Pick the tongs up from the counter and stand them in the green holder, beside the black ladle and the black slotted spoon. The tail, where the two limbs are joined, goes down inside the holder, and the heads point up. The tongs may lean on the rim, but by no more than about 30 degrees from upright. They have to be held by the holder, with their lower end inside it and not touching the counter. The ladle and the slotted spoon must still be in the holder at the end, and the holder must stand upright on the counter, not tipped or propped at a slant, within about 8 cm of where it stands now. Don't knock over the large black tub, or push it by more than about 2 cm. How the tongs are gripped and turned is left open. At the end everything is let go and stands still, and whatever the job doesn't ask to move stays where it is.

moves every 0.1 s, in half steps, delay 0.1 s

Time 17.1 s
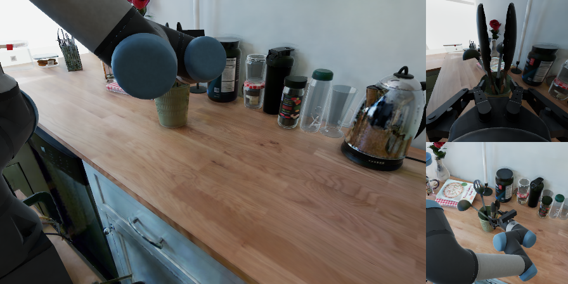C530 R472548434469534589594500533066

R520434446491518498513
R523420435489522497500
R522420433489522499500
R520430442489518497500
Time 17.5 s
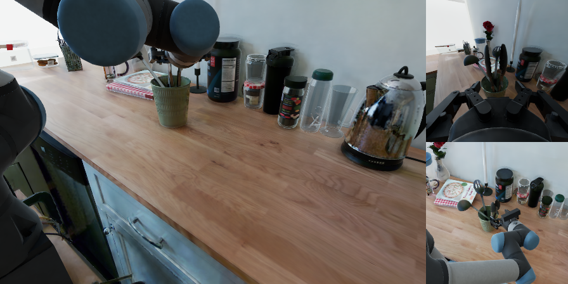C530 R476537425479539590597500522085

R517440453491516498500
R509468474496508499500
R505486488
hold
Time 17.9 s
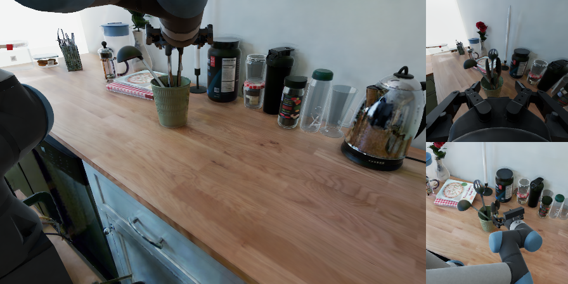C530 R479528418487543589599500514085

hold
hold
hold
hold
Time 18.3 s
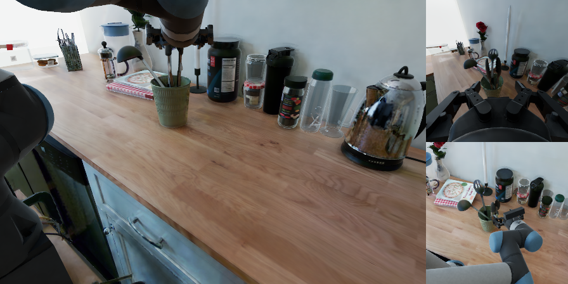C530 R479528418487543589599500514085

hold
hold
hold
hold
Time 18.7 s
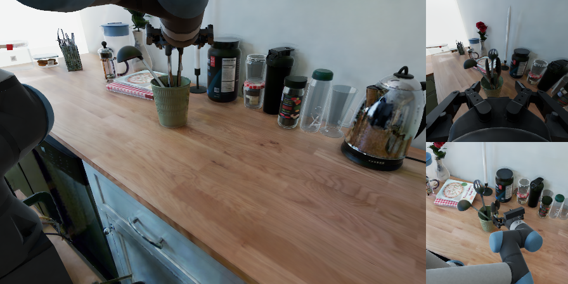C530 R479528418487543589599500514085

hold
hold
hold
hold
